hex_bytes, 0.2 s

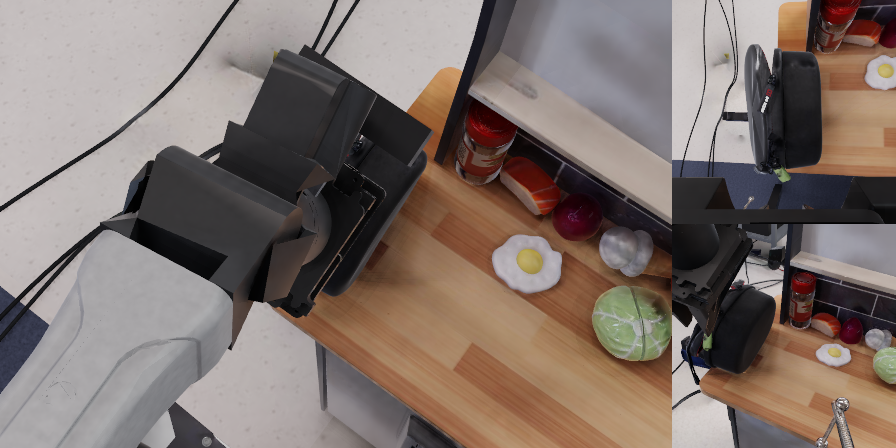R -41 647 203, 16 91 38, 81 9 -57, 29. Camera 785, 0 94 34, 100 0 0

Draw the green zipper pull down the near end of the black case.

7E27EB8EC8008008009D9
